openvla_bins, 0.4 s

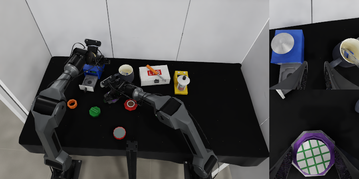R -124 31 1126, -35 16 92, 75 -53 38, 61. L -177 -147 1049, 17 -4 98, 97 17 -16, 26. Camera 961, 0 -58 -81

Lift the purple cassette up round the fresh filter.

128 128 128 127 128 127 133 128 128 128 128 128 128 67
